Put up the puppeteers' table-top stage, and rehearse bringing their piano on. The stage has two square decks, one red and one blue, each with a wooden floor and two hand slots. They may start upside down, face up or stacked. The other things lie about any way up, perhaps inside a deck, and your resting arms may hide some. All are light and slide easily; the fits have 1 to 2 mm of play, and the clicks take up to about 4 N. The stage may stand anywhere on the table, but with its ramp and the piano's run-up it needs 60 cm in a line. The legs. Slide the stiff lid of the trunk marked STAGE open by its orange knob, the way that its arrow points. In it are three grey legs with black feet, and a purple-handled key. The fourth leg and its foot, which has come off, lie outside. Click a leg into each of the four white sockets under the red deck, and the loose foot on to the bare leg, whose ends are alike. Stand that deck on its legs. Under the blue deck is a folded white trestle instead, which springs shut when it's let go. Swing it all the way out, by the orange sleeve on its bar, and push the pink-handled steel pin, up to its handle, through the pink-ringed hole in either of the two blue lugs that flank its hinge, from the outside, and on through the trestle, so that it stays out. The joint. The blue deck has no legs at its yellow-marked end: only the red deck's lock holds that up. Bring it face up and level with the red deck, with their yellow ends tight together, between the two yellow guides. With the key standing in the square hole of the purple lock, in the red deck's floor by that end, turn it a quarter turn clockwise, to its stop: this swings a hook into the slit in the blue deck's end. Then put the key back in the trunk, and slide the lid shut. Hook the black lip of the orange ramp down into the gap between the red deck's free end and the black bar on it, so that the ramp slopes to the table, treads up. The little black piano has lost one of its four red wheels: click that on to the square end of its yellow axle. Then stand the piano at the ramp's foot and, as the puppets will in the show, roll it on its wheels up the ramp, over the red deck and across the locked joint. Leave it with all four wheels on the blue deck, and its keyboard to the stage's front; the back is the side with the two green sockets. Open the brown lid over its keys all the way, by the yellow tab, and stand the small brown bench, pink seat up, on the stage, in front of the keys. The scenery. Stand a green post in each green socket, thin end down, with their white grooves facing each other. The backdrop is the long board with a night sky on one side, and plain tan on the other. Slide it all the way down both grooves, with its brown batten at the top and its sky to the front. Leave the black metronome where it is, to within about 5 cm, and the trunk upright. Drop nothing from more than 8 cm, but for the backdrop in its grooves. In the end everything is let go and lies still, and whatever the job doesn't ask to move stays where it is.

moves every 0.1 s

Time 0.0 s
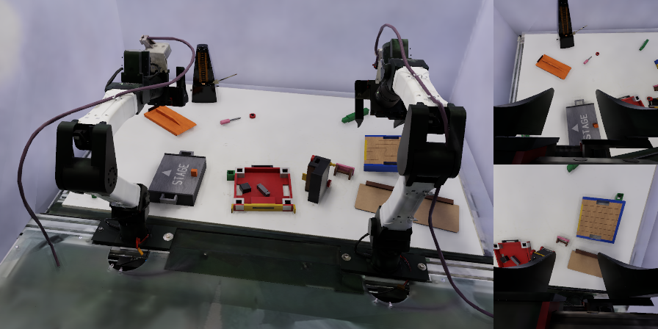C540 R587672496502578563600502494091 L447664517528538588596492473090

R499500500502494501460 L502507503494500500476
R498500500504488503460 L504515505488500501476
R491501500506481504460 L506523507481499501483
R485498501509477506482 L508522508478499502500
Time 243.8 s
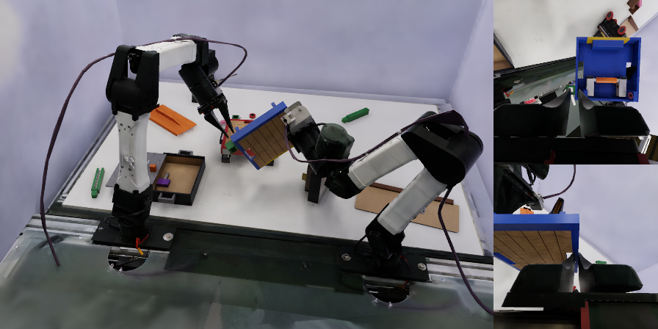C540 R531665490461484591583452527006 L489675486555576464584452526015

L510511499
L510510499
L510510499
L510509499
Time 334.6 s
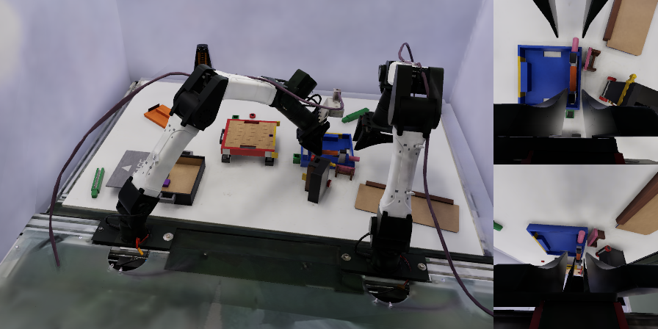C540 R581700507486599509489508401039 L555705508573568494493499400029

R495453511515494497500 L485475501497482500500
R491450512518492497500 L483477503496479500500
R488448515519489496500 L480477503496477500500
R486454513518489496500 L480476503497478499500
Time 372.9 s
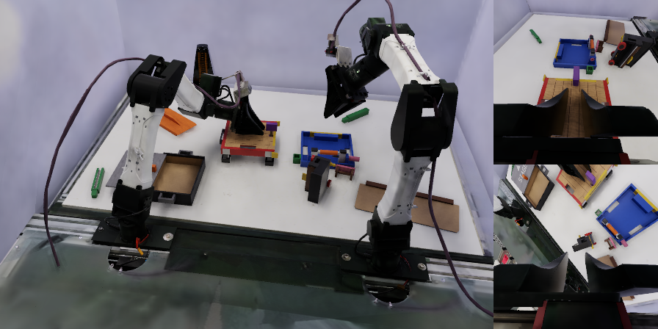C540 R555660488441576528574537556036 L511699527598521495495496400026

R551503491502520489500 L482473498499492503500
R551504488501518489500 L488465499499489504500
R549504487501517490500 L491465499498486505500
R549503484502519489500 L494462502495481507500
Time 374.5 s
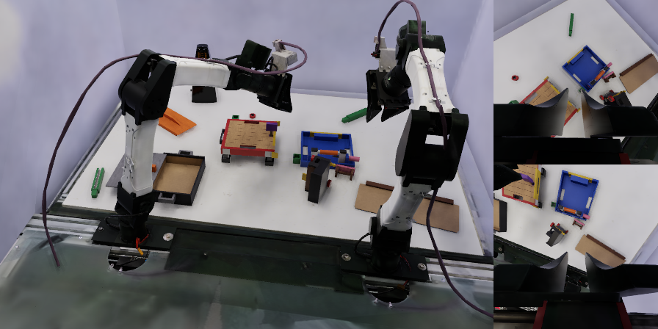C540 R581659483478582553597515518036 L530677522569555548564485425026

L522523505490466510500
L518525505492467509500
L515526506493467508500
L506516506496473506500
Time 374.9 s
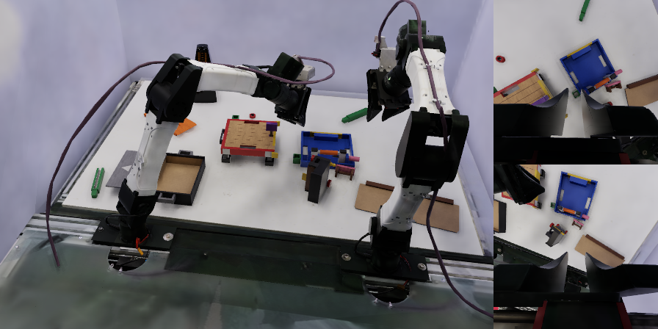C540 R581658483478582554597514518036 L539689521549567556582487444026

L503518506497474505500
L502519506498475505500
L504515507499478504500
L504517505499479504500
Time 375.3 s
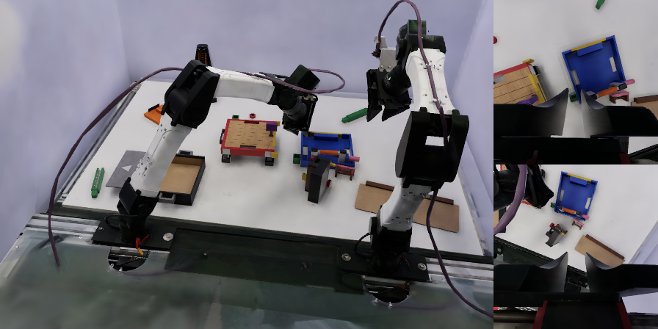C540 R581658483478582554597514518036 L541698522535572560590490458026

L500515503499481504500
L499509504500482503500
L499505504501483502500
L499501503501485502500
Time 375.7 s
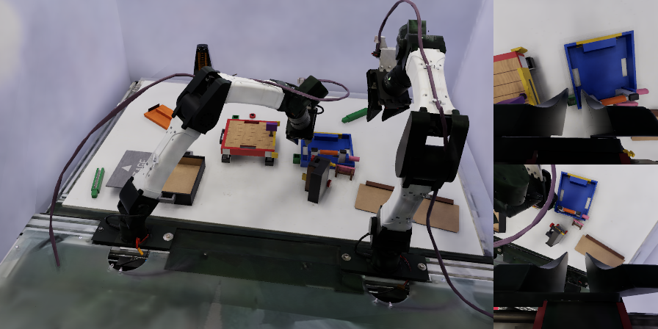C540 R581658483478582554597514518036 L542707522523577560596494471026

L499499503501486502500
L498497503501486503500
L497497503501486503500
L496498502501486504500
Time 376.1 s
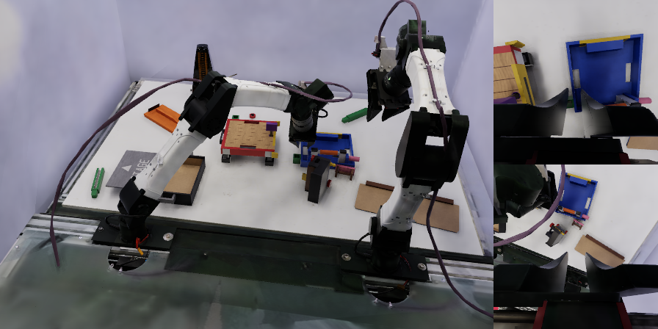C540 R581658483478582554597514518036 L543709522517578560598495479026

L495499501501486505500
L495497501501488505500
L494495500502490504500
L493492500503493503500
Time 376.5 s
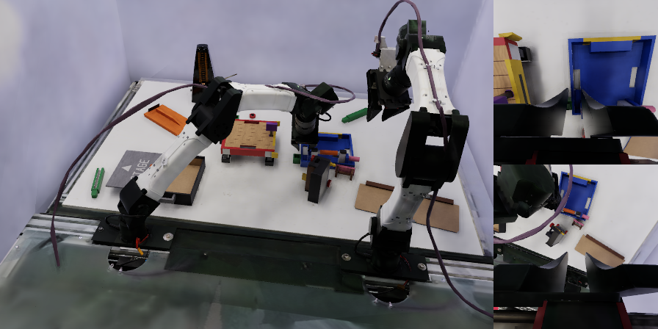C540 R581658483478582554597514518036 L543712522510581558599498487026

L494489501504494502500
L496488501504495501500
L496488501504496502500
L496488501504496502500
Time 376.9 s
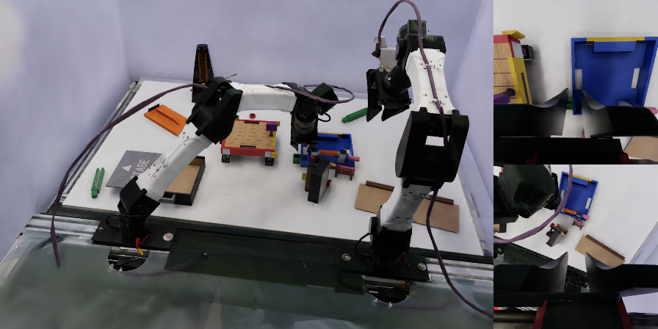C540 R581658483478582554597514518036 L542712522508580559599499489026

L497488501504497501500
L499490502503497500500
L500493502
L500493503
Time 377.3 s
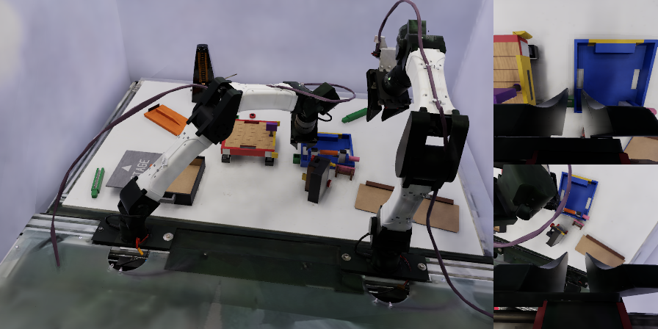C540 R581658483478582554597514518036 L542710522505579561600500491026

L501496502
L500498501
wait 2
L501503505500501500494
L502507508500501500494
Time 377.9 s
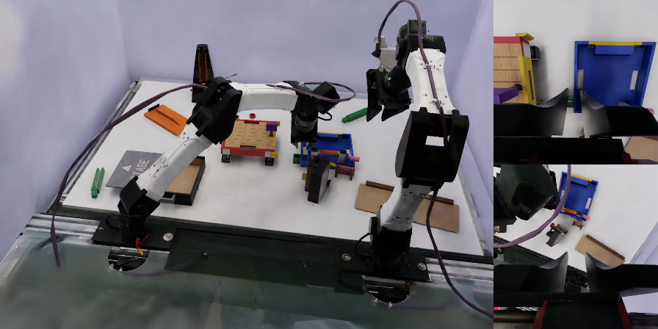C540 R581658483478582554597514518036 L542710522505579561600500492025

L502510510
L503513510
L502517510
L501519511
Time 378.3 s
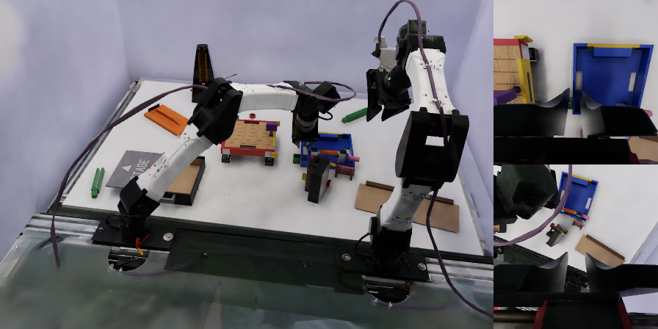C540 R581658483478582554597514518036 L542710523505579562600500492021

L502517512
L503516512
L504514511
L503513509
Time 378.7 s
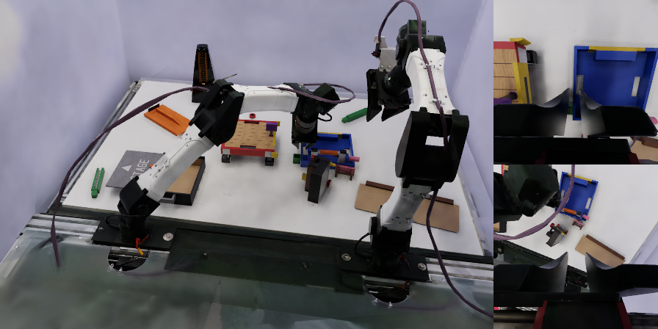C540 R581658483478582554597514518036 L542712525504578562600500493021

L503511507500503500500
L503510506500503500500
L502509505
L501510505
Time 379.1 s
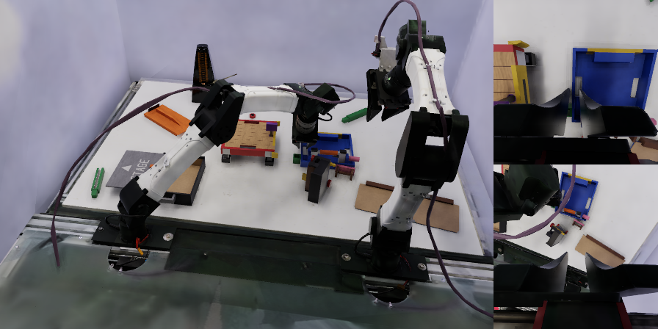C540 R581658483478582554597514518036 L543712526505578562600499492021

L500510504
L499511501
L499509499
L500505497
